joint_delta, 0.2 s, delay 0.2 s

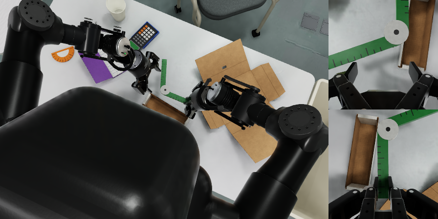R joints 79 -12 -25 79 66 -26 -16, 294 -53 106, -1 31 -95, 100 4 0, 18. L joints -73 21 21 -78 -57 18 22, 315 95 82, 1 -42 -91, -100 -6 2, 86. Camera 89 -55 1047, 15 7 -99, 44 -90 0

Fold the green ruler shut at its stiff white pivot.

R514507478500520514506486 L499418477536476542482501
